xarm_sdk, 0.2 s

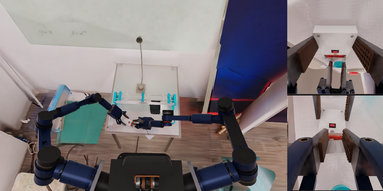R 407 84 39, 29 69 -67, 94 -33 7, 22. L 427 151 15, -21 -56 -80, 94 -34 -1, 54. Camera -89 18 1334, 50 0 -87, 1 -100 1
right.set_servo_cartesian([407.4, 83.7, 38.7, 174.4, -47.8, 75.0])
right.set_gripper_position(245)
left.set_servo_cartesian([426.6, 151.1, 14.9, -179.5, 36.5, 70.7])
left.set_gripper_position(611)

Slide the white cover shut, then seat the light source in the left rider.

right.set_gripper_position(236)
left.set_servo_cartesian([426.3, 151.1, 14.9, -179.4, 36.5, 70.8])
left.set_gripper_position(519)
